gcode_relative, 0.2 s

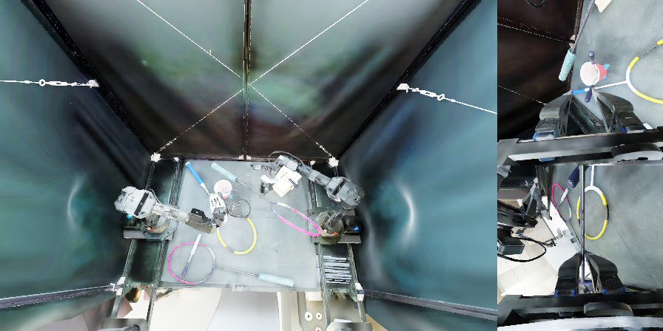R 98 -91 230, -63 46 -63, 40 -50 -77, 5. L 84 111 249, 77 -6 -64, -63 -23 -74, 37. Camera -234 -14 1242, 45 -1 -89, 2 -100 2

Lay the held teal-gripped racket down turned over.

T1 G91 G1 X4.5 Y-5.3 Z-38.5 A-8.9 B-8.9 C-3.0 S0.0
T2 G91 G1 X10.8 Y10.1 Z-4.9 A-0.2 B11.0 C8.0 S37.7
